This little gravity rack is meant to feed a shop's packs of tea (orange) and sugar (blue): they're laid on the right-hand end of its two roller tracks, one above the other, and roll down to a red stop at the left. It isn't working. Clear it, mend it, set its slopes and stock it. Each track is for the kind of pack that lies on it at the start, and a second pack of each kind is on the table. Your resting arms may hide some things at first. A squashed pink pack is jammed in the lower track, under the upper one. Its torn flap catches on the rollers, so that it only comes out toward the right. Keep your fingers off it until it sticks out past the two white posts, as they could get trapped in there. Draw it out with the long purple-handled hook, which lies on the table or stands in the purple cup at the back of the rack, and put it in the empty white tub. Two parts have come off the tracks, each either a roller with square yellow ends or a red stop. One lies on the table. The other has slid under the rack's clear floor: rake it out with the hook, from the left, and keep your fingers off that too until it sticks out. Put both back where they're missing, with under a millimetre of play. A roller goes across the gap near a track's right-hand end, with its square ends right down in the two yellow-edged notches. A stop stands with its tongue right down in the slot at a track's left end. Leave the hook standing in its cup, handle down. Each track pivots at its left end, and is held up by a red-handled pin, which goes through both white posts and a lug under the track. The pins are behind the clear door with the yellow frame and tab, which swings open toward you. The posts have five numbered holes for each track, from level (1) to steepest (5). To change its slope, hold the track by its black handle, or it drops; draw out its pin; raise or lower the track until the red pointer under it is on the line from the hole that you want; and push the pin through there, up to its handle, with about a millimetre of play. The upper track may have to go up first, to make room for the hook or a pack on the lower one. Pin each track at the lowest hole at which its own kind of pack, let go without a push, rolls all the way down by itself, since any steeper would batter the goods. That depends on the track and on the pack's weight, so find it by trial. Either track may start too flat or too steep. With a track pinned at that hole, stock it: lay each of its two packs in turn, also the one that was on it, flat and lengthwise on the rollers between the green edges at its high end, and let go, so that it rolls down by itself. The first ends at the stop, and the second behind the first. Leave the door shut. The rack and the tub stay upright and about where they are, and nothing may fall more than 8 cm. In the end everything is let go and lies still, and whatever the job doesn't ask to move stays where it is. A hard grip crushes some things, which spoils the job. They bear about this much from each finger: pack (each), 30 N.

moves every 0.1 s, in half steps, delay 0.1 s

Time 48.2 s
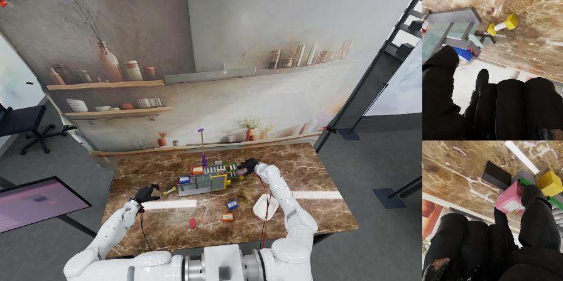C549 R554781426453588494513500401037e597725318 L410771379579557522474500596041e382702271

R498506496498500500466
R498506496
R498504496
R500504496
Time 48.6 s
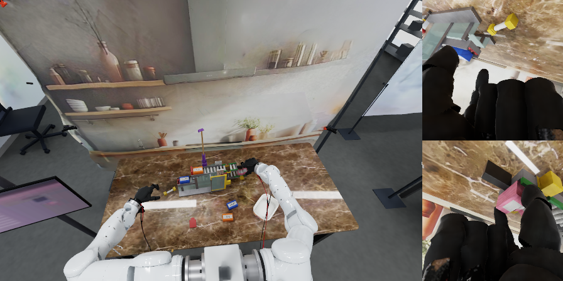C549 R554781426453588494513500401037e597725318 L410771379579557522474500596041e382702271

R500504498
R500504498
R500504498
R500504498
R500504498
R500504498
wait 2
R500492498
R500480498
R498476500
R498472506
R512472477504508498490
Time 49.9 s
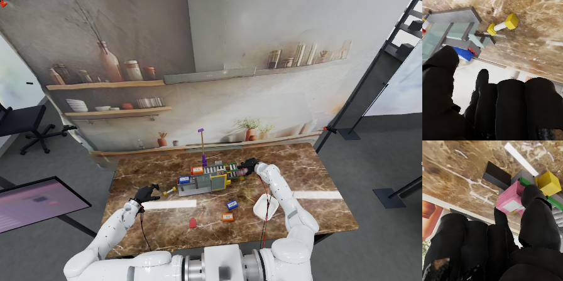C549 R554780425454588492513498401037e599725317 L410771379579557522474500596041e382702271

R528470450502516494490
R547468415501524490490
R552460398503528488490
R553466388503528488490
